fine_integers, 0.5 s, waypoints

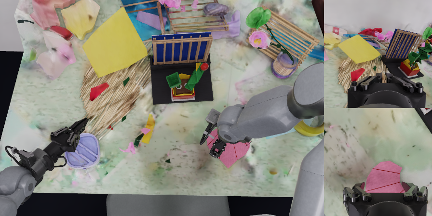R 358 -192 26, 0 0 -100, 79 -61 0, 88. L 452 246 161, 69 -63 -36, -54 -78 33, 9. Camera 124 37 1326, 28 -3 -96, -11 -99 0
35767,-19188,2552,-28152,-13925,-43,8813,45157,24641,16123,21500,-4115,12871,923

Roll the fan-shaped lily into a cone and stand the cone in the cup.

35821,-19130,1033,-28142,-13951,-74,8939,45131,24580,16152,21492,-4156,12873,900
